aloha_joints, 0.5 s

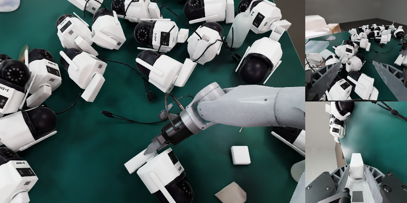R joints -3 -47 -46 -89 110 31 42, 286 -45 79, -32 77 -55, 38 -42 -82, 30. L joints -2 54 4 -127 -64 23 -44, 262 403 312, 77 -31 -55, -39 -92 -3, 83. Camera 95 -36 816, 44 -5 -90, -11 -99 0
[-0.043, 0.945, 0.068, -2.216, -1.109, 0.406, -0.773, 1.00, -0.058, -0.813, -0.796, -1.553, 1.917, 0.540, 0.729, 0.37]

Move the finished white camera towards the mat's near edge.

[-0.043, 0.945, 0.068, -2.216, -1.109, 0.406, -0.773, 1.00, -0.011, -0.790, -0.805, -1.648, 1.964, 0.546, 0.534, 0.00]
